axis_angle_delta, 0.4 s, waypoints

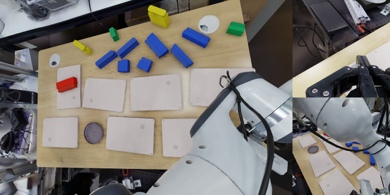R 308 -318 85, -69 45 -57, 50 86 8, 2. Camera 459 -199 700, 9 28 -95, 7 -96 -28

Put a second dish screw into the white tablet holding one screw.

position: 1.9 -3.9 -1.8; rotation: 0.13 0.91 -0.38 10.0; gripper: 0.0
